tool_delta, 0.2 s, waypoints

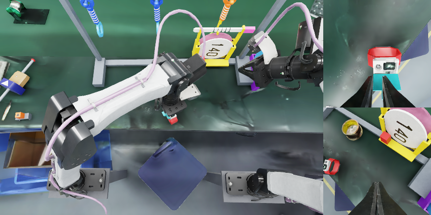R 244 510 283, -52 76 39, 75 19 63, 0. L 17 611 197, 0 100 -1, 45 -1 -89, 12. Camera 715, -1 95 30, 100 2 0

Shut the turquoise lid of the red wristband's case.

R500500500500500500500 L500500485501504500499
